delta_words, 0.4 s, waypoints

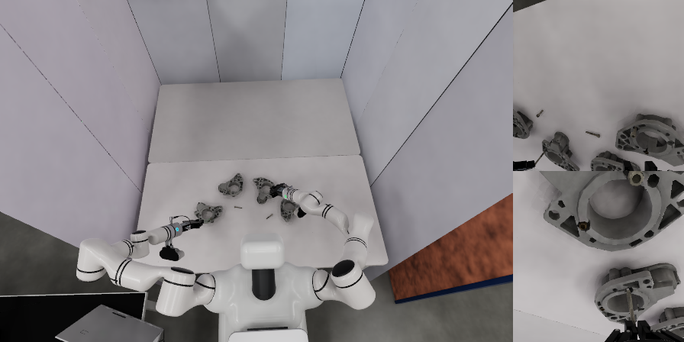R 69 1292 614, -44 73 52, -76 0 -65, 8. L -267 1243 427, 46 74 49, -89 40 23, 19. Camera 1386, -1 88 48, 100 1 0

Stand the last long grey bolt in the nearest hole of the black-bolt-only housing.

R down 4 tipaway 0 close 8 L right 0 open 1
